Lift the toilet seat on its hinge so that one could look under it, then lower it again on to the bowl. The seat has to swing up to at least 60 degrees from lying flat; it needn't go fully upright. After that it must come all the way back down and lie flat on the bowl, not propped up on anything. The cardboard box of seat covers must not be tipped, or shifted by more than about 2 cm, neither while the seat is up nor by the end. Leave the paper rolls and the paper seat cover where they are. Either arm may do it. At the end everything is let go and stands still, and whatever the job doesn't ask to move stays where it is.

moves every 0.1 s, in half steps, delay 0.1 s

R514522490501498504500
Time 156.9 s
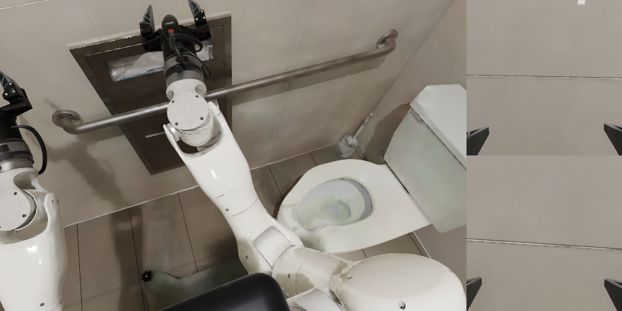C563 R463596399478483596597492521084e520647270 L366604354458465584590494542085e418649217

R530546481501496509500
R550578473498496512500
R559594466497494514500
R564602463495494513500e570536429
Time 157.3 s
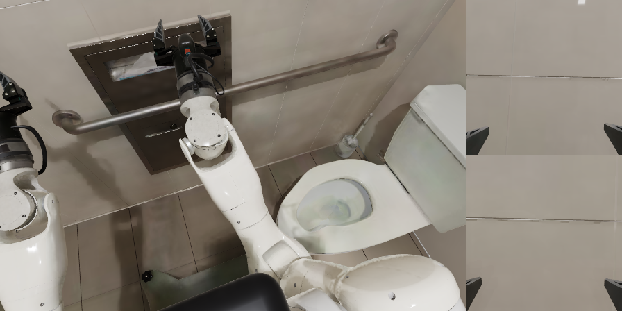C563 R469605395475480595597500525084e526652263 L366604354458465584590494542085e418649217

R567604462492496510500e569528431
R563598461492498510500
R563598461492496510500
R563600461488496509500
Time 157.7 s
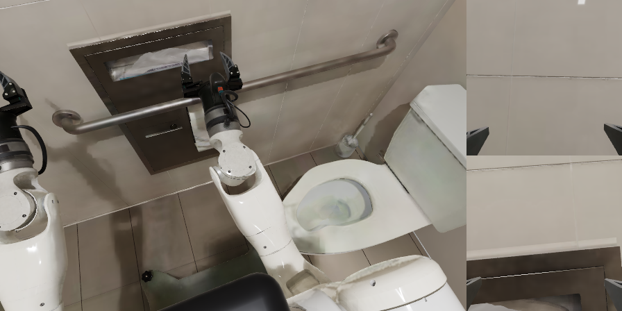C563 R481624387473482595595510529084e538657248 L366604354458465584590494542085e418649217

R565600461487498508500
R561598460487500506500
R563600461485500505500
R562598458483500505500
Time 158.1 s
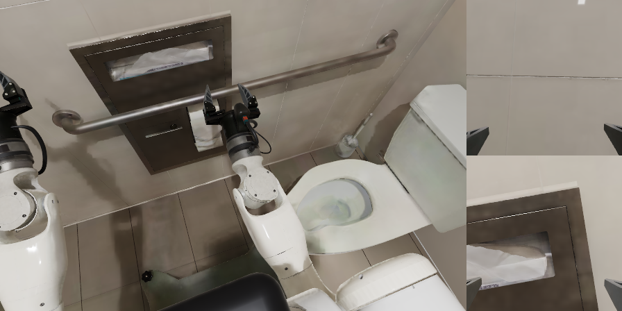C563 R493644379472488595594519529084e546657235 L366604354458465584590494542085e418649217

R563596459482502504500
R561596460480502503500
R561596460480502502500
R562596458478504501500
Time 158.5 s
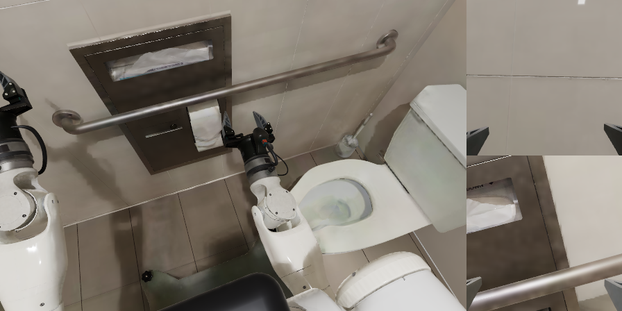C563 R505663371473500596593526526084e553655225 L366604354458465584590494542085e418649217

R560600458477504500500
R558600457475504500500
R560602458473506499500
R560600458471508498500
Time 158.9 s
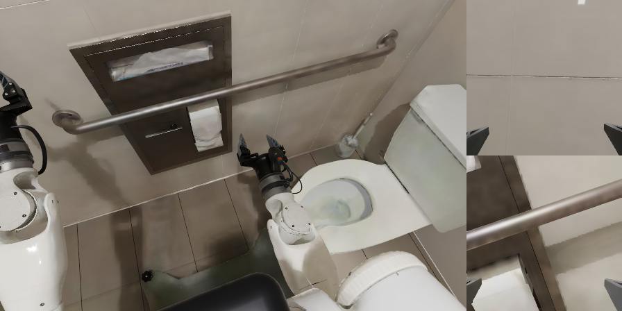C563 R516683363476516596593531518084e556652217 L366604354458465584590494542085e418649217

R558600457469510498500
R558598457469512498500
R558598457469512498500
R558598457467512497500
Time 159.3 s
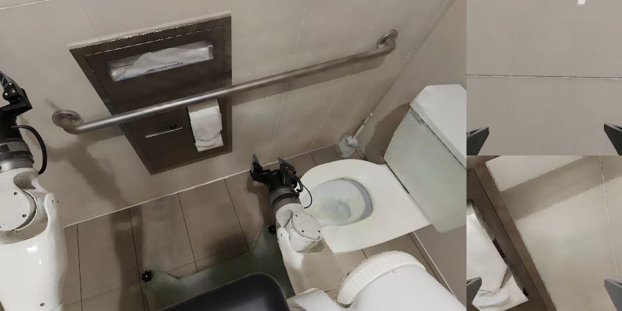C563 R528703354483537591595532505084e557650213 L366604354458465584590494542085e418649217

R558598457465514496500
R555592458466516494500
R550588460466516494500
R547582464465516496500
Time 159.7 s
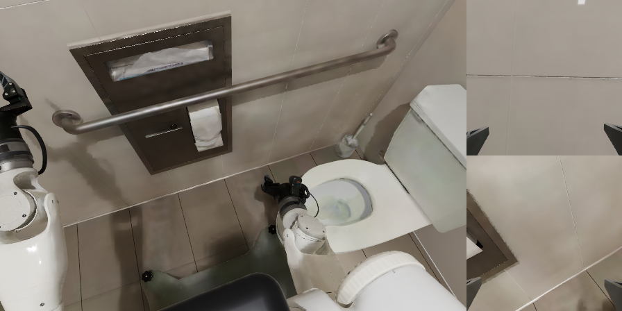C563 R539723345494559580595528487084e555650212 L366604354458465584590494542085e418649217

R546580465467518497500
R543576469468518495500
R539576467468518495500
R537570473470520496500
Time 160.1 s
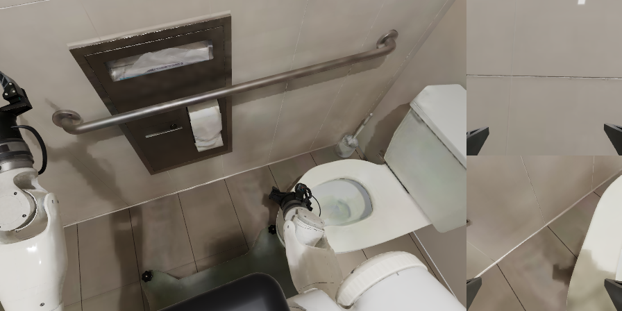C563 R549740337505577563593519469084e551652217 L366604354458465584590494542085e418649217

R538570471467520497500
R529556478473516497500
R522544485480514497500
R507524492489508500500
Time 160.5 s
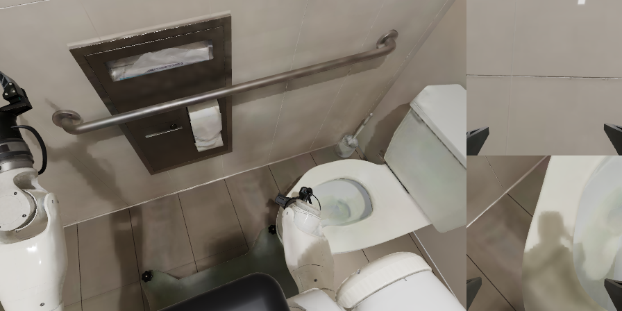C563 R557753331515588544589507455084e546655225 L366604354458465584590494542085e418649217

R500506500
hold
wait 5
R503524510
R506548519
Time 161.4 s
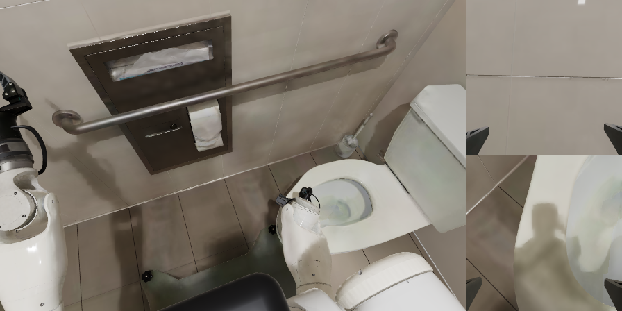C563 R557756331516590541588507452084e545656229 L366604354458465584590494542085e418649217

R513566528
R514576533
R514574533
R510570531
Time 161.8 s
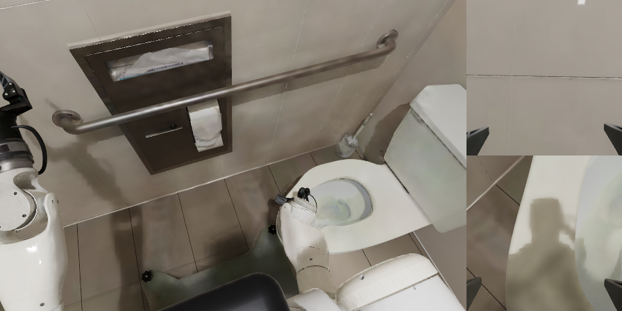C563 R559770336515590541588507452084e547658240 L366604354458465584590494542085e418649217

R510556527
R507544522
R509532518
R507524515
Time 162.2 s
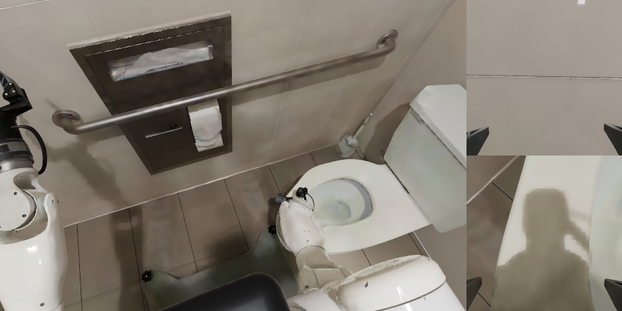C563 R560781341515590541588507452084e548657254 L366604354458465584590494542085e418649217

R506518513
R505514510
R504506508
R505500504
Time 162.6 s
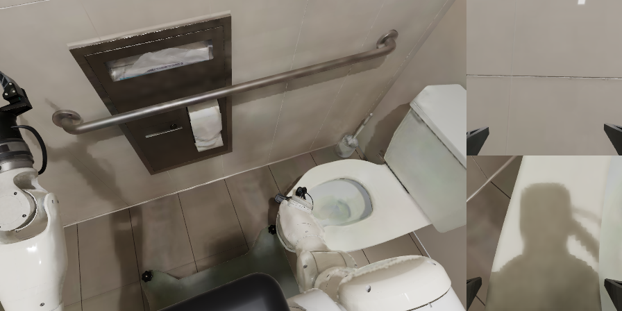C563 R561784342515590541588507452084e549656261 L366604354458465584590494542085e418649217

R505498504
R505498504
R503498503
R503498503
R503500503
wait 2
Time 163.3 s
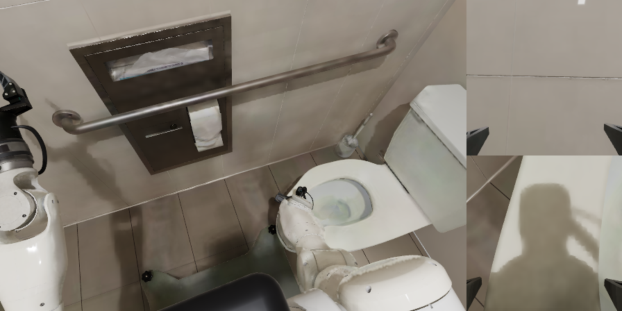C563 R561784343516590541588506452084e549656262 L366604354458465584590494542085e418649217

R500498500500498500460
R500498500500498500460
R500500500500500500460
R498498499500500500460
